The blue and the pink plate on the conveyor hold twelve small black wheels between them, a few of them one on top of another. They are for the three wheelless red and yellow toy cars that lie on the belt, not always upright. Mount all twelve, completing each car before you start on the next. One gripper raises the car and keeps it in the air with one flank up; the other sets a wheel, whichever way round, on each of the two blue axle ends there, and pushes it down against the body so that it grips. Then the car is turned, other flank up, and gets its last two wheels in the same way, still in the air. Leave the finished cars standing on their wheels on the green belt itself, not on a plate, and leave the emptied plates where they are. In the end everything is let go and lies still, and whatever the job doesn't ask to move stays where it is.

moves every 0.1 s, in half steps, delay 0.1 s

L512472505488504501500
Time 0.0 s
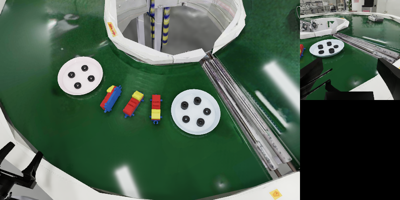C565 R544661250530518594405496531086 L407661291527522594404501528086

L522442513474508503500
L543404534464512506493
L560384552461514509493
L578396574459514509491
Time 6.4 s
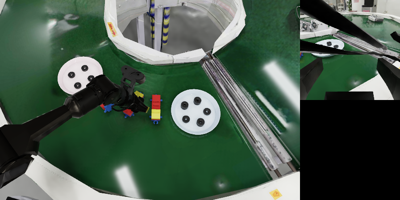C565 R544661250530518594405496531086 L483686337519592533412501548055

L499528502
L499530502
L499528504
L499520504
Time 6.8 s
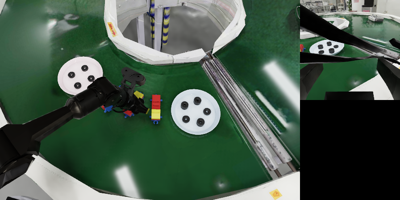C565 R544661250530518594405496531086 L483689337519592533412501548055

L499516504
L499512504
L499512504
L499512504
L499512504
L499512504
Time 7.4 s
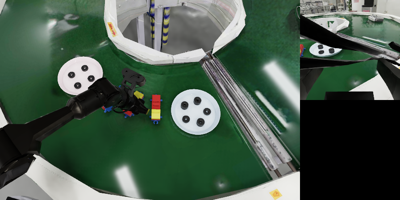C565 R544661250530518594405496531086 L483690337519592533412501548055

L499510502
L498506501
hold
hold
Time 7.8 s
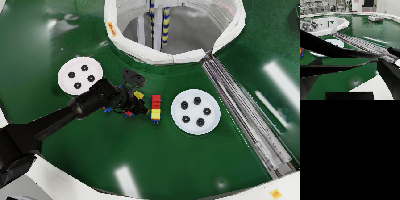C565 R544661250530518594405496531086 L483691338519592533412501548055

hold
R495478512483496505494 L500500500498500501460
R490454525465492510494 L500500500498500501460
R491420558451488511488 L500498500498500501460
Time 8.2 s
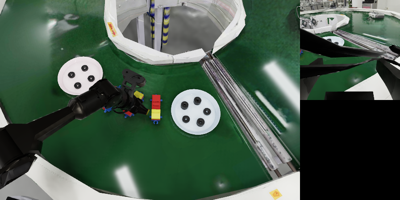C565 R544662250529525592405496531083 L483691338519592533412500548036

R495390588449486510491 L500496500501500502470
R500404618448486508488 L498496501501500502470
R502426634448486506492 L500496500498500501470
R503462640452488505489 L500496500
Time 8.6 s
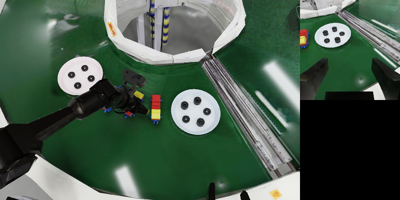C565 R542651263519556581403499523067 L483692338519592534412500548031

R502482643454488506492 L500496500
R501506639458488505490 L497470497
R496520634459488503494 L496446493496500501490
R490532623464490504492 L498422492
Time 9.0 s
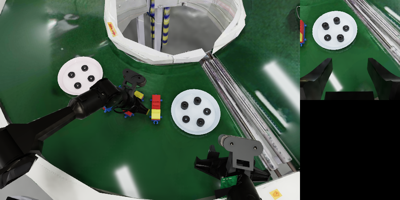C565 R543653285511579561401501517054 L482691338517593533412500548031

R488542615466490503494 L501406496
R487554603466490503492 L509398539519486478490
R487558595467490501494 L514400579535470461490
R486556577471492500493 L520408596544462442490
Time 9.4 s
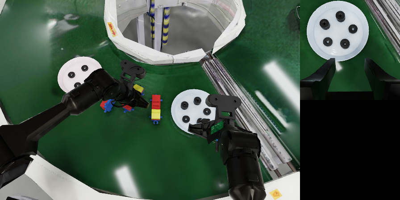C565 R541668305506591540401501512045 L484678340521591536411502545031

R484550561477492500495 L521412598545460431490
R490524540491494498500 L524414572540470418490
R495498528503496497500 L532410547535478409490
R499464513508500500500 L539416506527488403490
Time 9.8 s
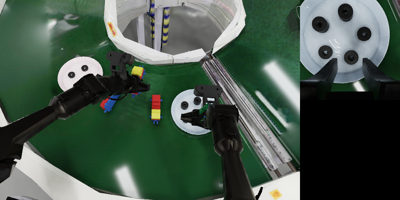C565 R539685314503597526400501508039 L487668352538571559408527528031

R503444510510500499500 L532430495520496430490
R502438501508500498500 L520442499511504458490
R503436497506502500500 L523440485508508446490
R503436497506502500500 L524448446493518423490
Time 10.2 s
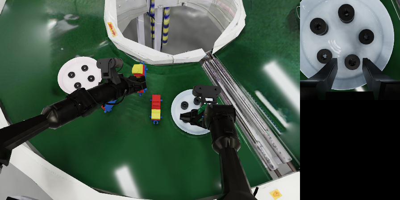C565 R539687315503596527400501507039 L489664351555552566419553525031

R503436497506502500500 L529460403482528405490
R503436497506502500500 L520468370468536407490
R503436497506502500500 L510464356461538411490
R503436497506502500500 L501454375463534425490
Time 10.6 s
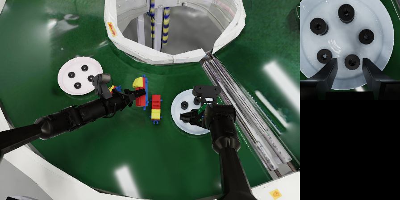C565 R539687315503596527400501507039 L492665335579533552450584522031

R503436497506500500500 L495448400468528438490
R503442497506500500500 L494456450482514459490
R504458499 L498466486493504475490
R503470497 L502470506500498485490
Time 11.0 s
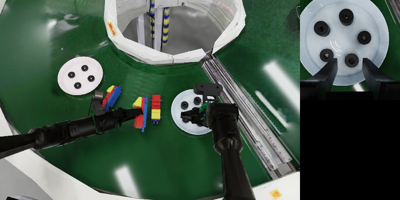C565 R539683315503596528400501508039 L492663319591520535475596510031

R503474497 L500472508501498487490
R501474498 L501472510503498487490
R501474498 L499472511503496487490
R501474498 L501472510503498487490
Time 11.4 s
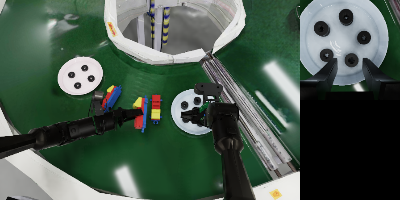C565 R539683315503596528400501508039 L492663318592520535475597509031

R502474499 L501472510503498487490
R501474498 L499472511503496487490
R502476499 L501472510503498487490
R502480499 L501472510503498487490
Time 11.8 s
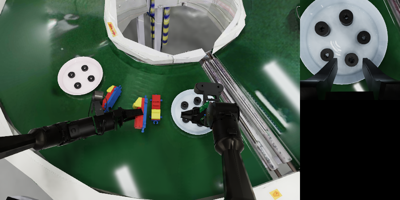C565 R539682315503596528400501508039 L492663318592520535475597509031

R502482499 L499472511503496487490
R502482499 L501472510503498487490
R502482499 L499472511505498486490
R502482499 L499472511503496487490
R502484499 L501472510503498487490
R502490499 L501472510505498486490
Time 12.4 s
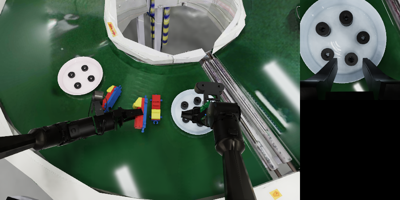C565 R539680315503596529400501508039 L492663318592520535476597509031

L499472511503496487490
L501472510503498487490
L501472510505498486490
L499472511503496487490
L501472510505498486490
L499472511503498487490
L499472511503496487490
L501472510505498486490
R501512502 L501472510505498486490
R501522502 L499470511505496486490
R501532502 L501472510505498486490
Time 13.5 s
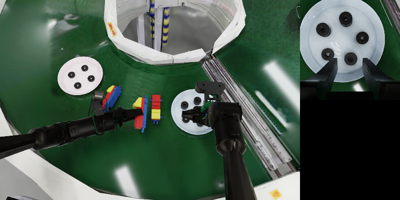C565 R539679315503596529400501508039 L492663318592520535476597509031

R502540499500502500500 L501472510505498488490
R502536499 L499472511503496487490
R502538499 L501472510503496487490
R502538499 L499472511505496486490
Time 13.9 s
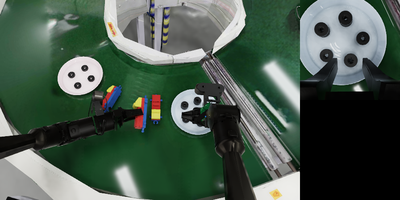C565 R539682315503595530400501508039 L492663318592520535476597509031

R502538499 L497472513505496486490
R502532499 L497472513505496488490
R502532499 L499472511503496487490
R501534498 L499472511503498487490
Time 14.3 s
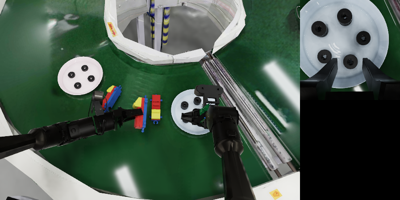C565 R540685315503595530400501508039 L492663318592520535476597509031

R501536498 L499472511503496487490
R501534498 L499472511503496487490
R501528498 L499472511503498487490
R499522498 L499472513503496487490
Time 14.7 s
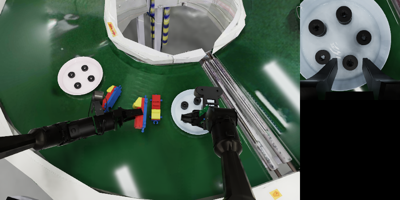C565 R540687315504595530400501508039 L492663318592520535476597509031

R499520498 L499472511503496487490
R499520498 L499472511505498488490
R499520498 L499472513505496486490
R499520498 L499472511503496487490
R499520498 L499472511505498486490
R499520498 L499472513503496487490
R499516498 L499472511503496487490
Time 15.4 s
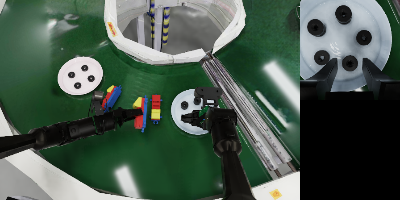C565 R540688315504595530400501508039 L492663318592520535476597509031

R499510498 L501472510503498487490
L499472513503496487490
L499472511503496487490
L499472511503498489490
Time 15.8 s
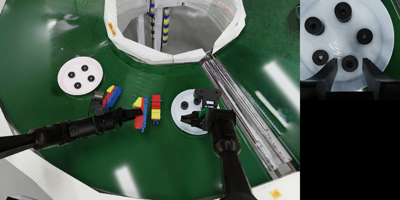C565 R540690315503595530400501508039 L492663318592520535476597509031

L497472513503496489490
R499500498500502500461 L499472511503496487490
R500498500500502500461 L501472510505498486490
R500498500500502500474 L499472511505498486490
R498498501500500500474 L499472511503496487490
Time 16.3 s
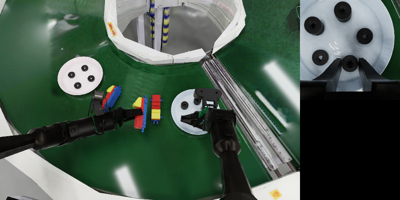C565 R540690315503595530400501509027 L492663318591520535475597509031

R498496501500500500474 L501472510505498486490
L501472510505498486490
R499472496 L499472511505496486490
R500446494498500501490 L501472510505498486490
R462416506502502506490 L499472511505498486490
R427392522508506512490 L499472511503496487490
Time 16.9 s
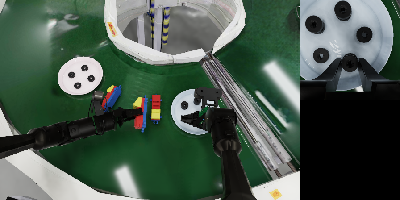C565 R540687315503596528400501509027 L492663318591520535475596509031

R393384527513508517490 L501472510503498487490
R372384525514506519490 L501472510503498487490
R367386514512506522490 L499472511503498487490
R367386508512506522490 L501472510503498487490
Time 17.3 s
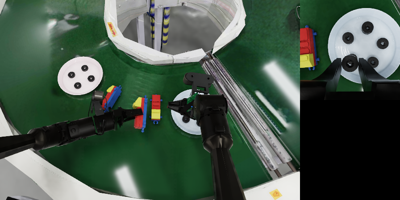C565 R524671320497594533401493513027 L492663318591520535475597509031

R368384495511506524490 L501472510505498486490
R370384486511506524490 L501472510505498486490
R383398481508506523490 L501472510505498486490
R395414479508506521490 L501472510505498486490
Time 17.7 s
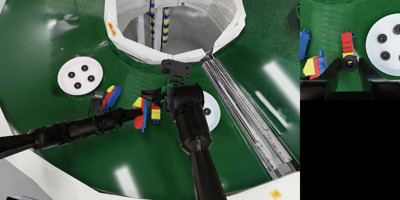C565 R503656321488592538403481515027 L492663318591520535475597509031

R431456496508504514490 L501472510505498486490
R458490514511502509490 L501476510503496489490
R485496514509502504490 L500484508502496491490
R500492508506500500490 L500492506
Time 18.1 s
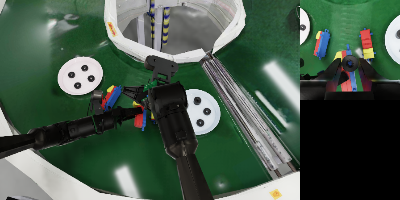C565 R493650320483590541405474517027 L492660319592516536479597510031

R501490502 L501494504
R499488502
R499488502
R499488502
R499488502
R499488502
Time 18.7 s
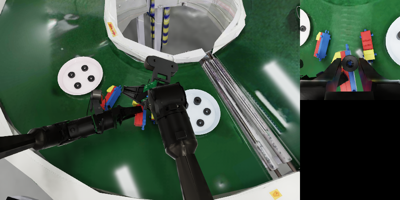C565 R493651320483589541405474517027 L492660319592515536480598510031

R499488502
R499488502
R499490502
R498490501
R499490502
R499490502
R498490501
R497494505
R494500508
R494500508
R492502510
R491506513500500500490
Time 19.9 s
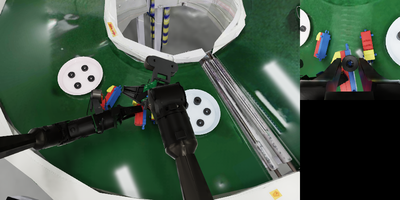C565 R492651321483589542405474517027 L492659320592514537481598510031

R491504513
R492502508
R494500502
R496498499
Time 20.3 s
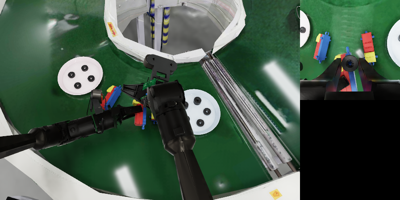C565 R492652322483589542405474517027 L492659320592514537481598510031

R494498500
R494498500
R496498499
R496498499
R496498499
R496498499
R496498499
R496498499
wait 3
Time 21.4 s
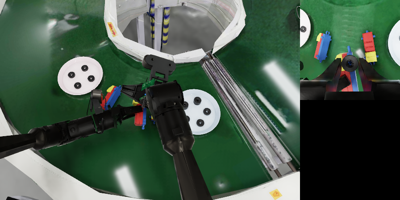C565 R491652322483589541405474517027 L492659320592514537481598510031

hold
R500502500
R498504501
R498508501
R498510501
R499516502498498499490
R497520505
R497524505496498499490
R495524504
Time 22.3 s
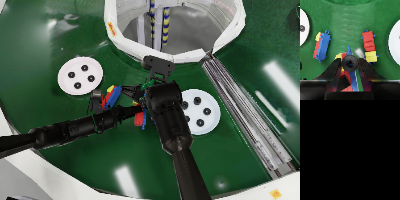C565 R491654322483590541405475517027 L492660320592514537481598510031

R495526504496500499490
R495526504496498499490
R495522504
R496516501 L500496500
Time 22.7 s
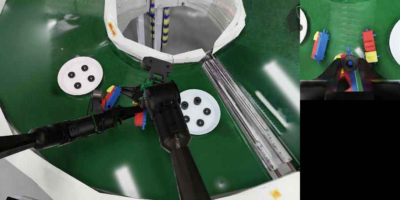C565 R491656323484591539405475517027 L492660320592515537480598509031

R496514501 L499494498
R496514501 L499494498
R498514501 L499494498
R498510501 L499494498
R498504499 L499494498
R499500498500500500490 L499496498
R501496498 L499496498
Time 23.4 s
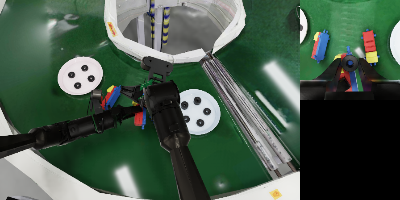C565 R490656323484590539405475517027 L492660320592515537480598509031

L499496498
hold
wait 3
R501500498500500500514
R503498497500500500511
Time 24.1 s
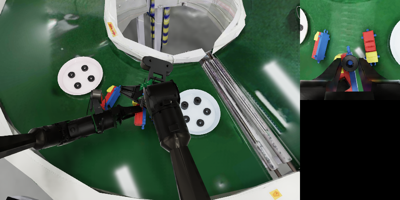C565 R490656323484590539405475517027 L492660320592515537481598509031

R503496497500500500509
R505492496502502501500 L501504502
R507492496 L501506502
R507490496 L501506502
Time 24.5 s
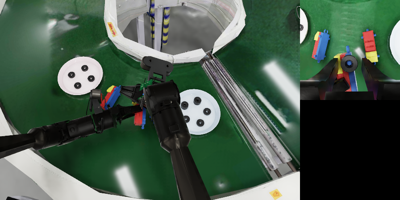C565 R491655322484590539405475517037 L492659320592513537482598510031

R510466491 L501506502
R514444482505500503500 L501508502
R523422477509500504500 L501508502
R530408479513500503500 L501508502
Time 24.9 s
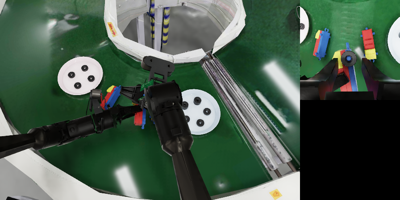C565 R491651320484590540405475517037 L492658320592513537482598510031

R563458524514498492500 L501508502
R590512564512498484500 L501508502
R611560579506496478500 L501506502
R620588581499496475500 L501508502
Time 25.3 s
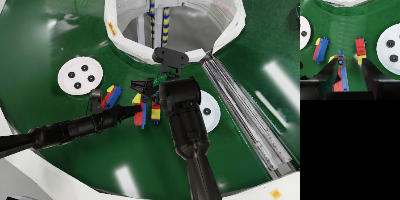C565 R501645323486588545404478514037 L492658320592513537482598510031

R621594568497494476500 L501506502
R620588560497494476500 L501506502
R622584551498494478500 L501506502
R624584544496492478500 L501506502
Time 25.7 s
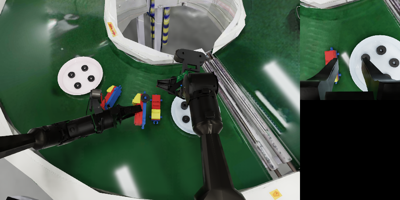C565 R520662333496591541401491512037 L492659320592513537482598510031

R612586531495492481500 L501506502
R599586520493494483500 L501506502
R561570512497496490500 L500504500
R531558506500498494500
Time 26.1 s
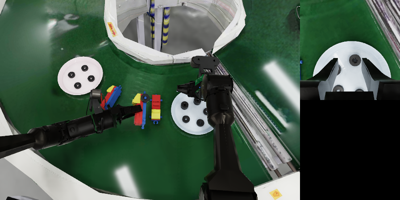C565 R537677337503593537400500508037 L492659320592514537481598510031

R506532500502498499500
R496508499501498502500
R496498499
R498494499
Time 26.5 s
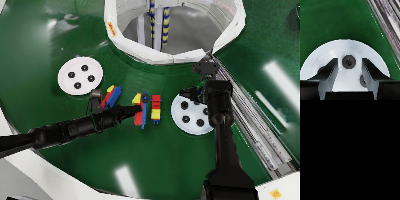C565 R539683337504593536400502507037 L492659320592514537481598510031

R498494499
R498494499
R498494499
R498494499
R498496499
R500496500
R500496500
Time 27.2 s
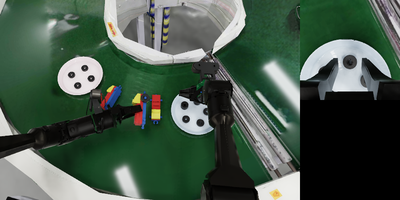C565 R539683337503593536400501507037 L492659320592514537481598510031

R502496499
R502496499
R502496499
R502496499
R502506499
R502516499
R502514499
R501516504
R501516504
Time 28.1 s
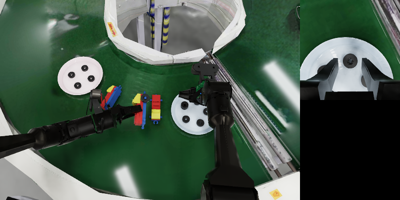C565 R539685336503594535400501507037 L492659320592514537481598510031

R501520504
R501522504
R501524504
R501526504
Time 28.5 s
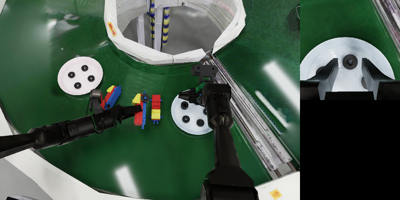C565 R539687336503593536400501507037 L492659320592514537481598510031

R501524502
R501520502
R501514502
R501510502
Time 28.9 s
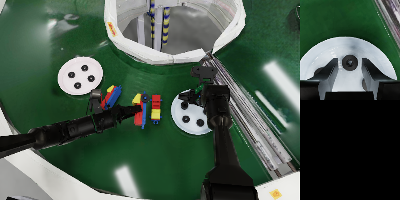C565 R539688336503593536400501507037 L492659320592514537481598510031

R501510502
R501510502
R501510502
R501510502
R501510502
R501510502
R500506500
hold
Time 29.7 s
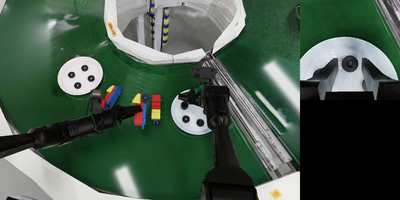C565 R539690337503593536400501507037 L492659320592514537481598510031

hold
hold
hold
R500500500500502500463
R500500500500502500463
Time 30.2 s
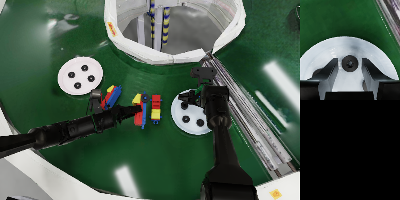C565 R539690336503593536400501507032 L492659320592514537481598510031

R500498500500500500474
R500498500500500500474
R500498500500500500474
hold
R501474498
R502452493498502501490
R490426492498498501490
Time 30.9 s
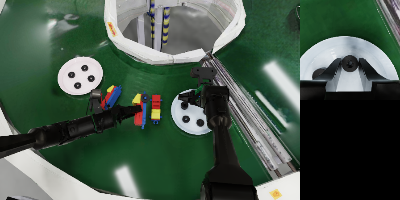C565 R539689336503593535400501507027 L492659320592514537481598510031

R475404492501496502490
R441394483507486504490
R410396473514480506490
R385398461517474510490
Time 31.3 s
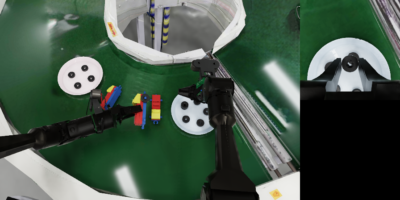C565 R535676335501593537400499504027 L492659320592514537481598510031

R379406453519472509490
R383412443517472510490
R387416436517472510490
R392422426515472510490
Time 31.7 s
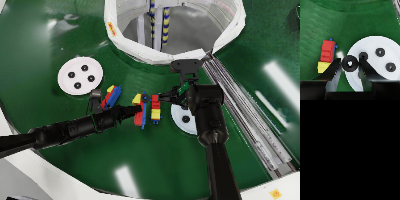C565 R517661326490589544401495488027 L492659320592514537481598510031

R395428419516472512490
R399434412516472512490
R402440409514472513490
R420474435511478509490
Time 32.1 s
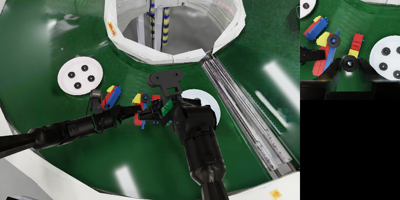C565 R501649311478585549404491472027 L492659320592514537481598510031

R437508461508484508490
R459540493504492505490
R472554510
R487538512497500503490
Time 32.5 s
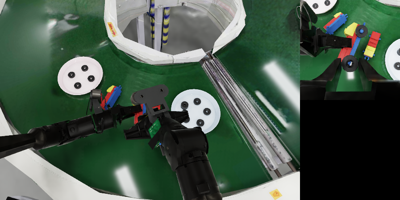C565 R493648303471582550408490463027 L492659320592514537481598510031

R494524510
R496518507
R496518507
R496518507
